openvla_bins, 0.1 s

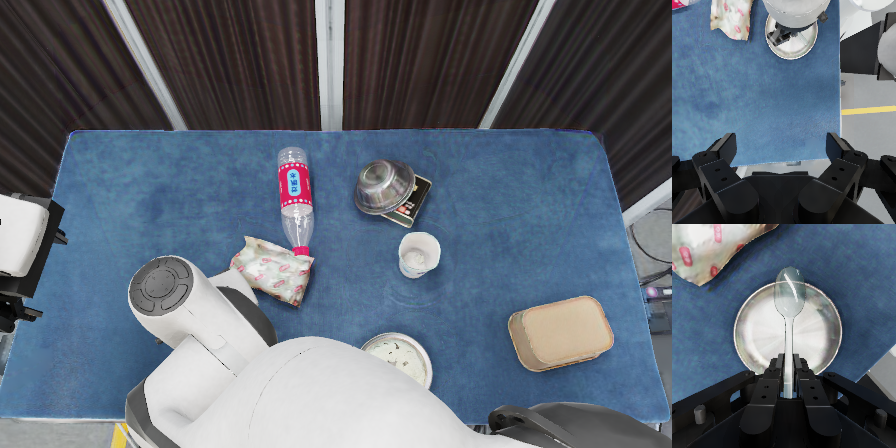R -205 201 795, -6 42 91, 57 76 -31, 8. L -354 63 574, -2 35 94, -13 93 -35, 85. Camera 886, 0 -38 -93

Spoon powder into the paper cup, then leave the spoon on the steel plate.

128 129 130 129 129 127 24 128 128 128 128 128 128 255
